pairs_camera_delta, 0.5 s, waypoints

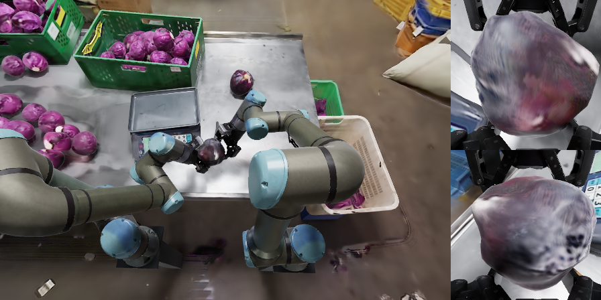R -21 8 1078, -46 65 61, -50 -76 42, 74. L -96 49 1056, 40 23 89, 50 76 -42, 74. Camera 1032, 0 -48 -87

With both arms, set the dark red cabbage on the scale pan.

R: position x=-15 y=-25 z=-14 rotation rx=+0.1 ry=+0.8 rz=+1.3 | L: position x=-15 y=-27 z=-13 rotation rx=+0.0 ry=+0.9 rz=+1.7 grip=-1
